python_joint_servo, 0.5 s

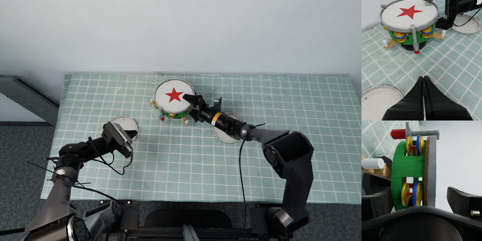R joints 25 124 -59 -35 -54 109, 427 30 107, 56 81 -18, 14 12 98, 83. L joints 23 75 -29 -72 56 118, 274 229 153, 54 -60 -59, -74 -67 1, 0. Camera 36 50 851, 39 1 -92, 2 -100 0
right.servo_j([0.445, 2.171, -1.031, -0.609, -0.940, 1.900])
right.gripper.move(0.083)
left.servo_j([0.399, 1.301, -0.506, -1.253, 0.981, 2.059])
left.gripper.move(0.000)

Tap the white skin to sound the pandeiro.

right.servo_j([0.455, 2.182, -1.044, -0.626, -0.876, 1.865])
right.gripper.move(0.096)
